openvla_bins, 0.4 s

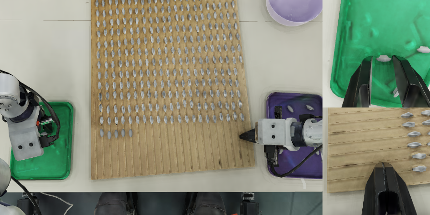R 183 64 711, -73 11 67, 3 -98 19, 0. L -255 53 706, 5 46 88, -97 24 -6, 23. Camera 721, 1 -22 -98

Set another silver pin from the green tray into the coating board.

128 128 128 128 128 128 0 127 127 128 128 128 128 74
